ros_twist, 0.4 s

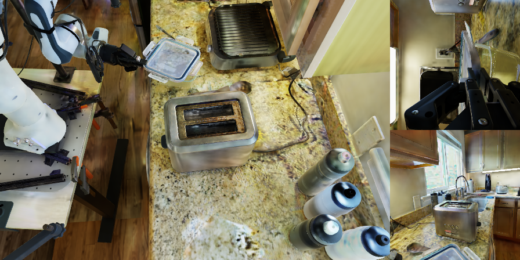R 362 223 92, 96 -27 -3, -3 0 -100, 13. Camera 578 -461 883, -2 46 -89, 100 3 -1

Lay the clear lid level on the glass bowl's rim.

twist: {linear: {x: 0.002, y: -0.002, z: -0.030}, angular: {x: 0.00, y: 0.00, z: 0.01}}
gripper: {position: 0.000}
